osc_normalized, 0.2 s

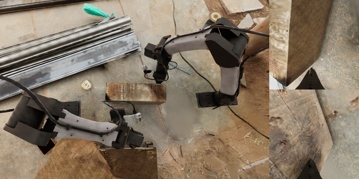R 121 -119 91, -52 5 -85, 76 -43 -49, 0. L -27 106 142, 55 -5 -84, -84 -8 -54, 0. Camera -88 65 828, 24 -6 -97, -8 -100 4

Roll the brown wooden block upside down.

[-0.059, -0.007, 0.003, 0.026, 0.016, 0.012, 1.00, -0.006, 0.002, 0.000, -0.038, -0.009, 0.033, 1.00]
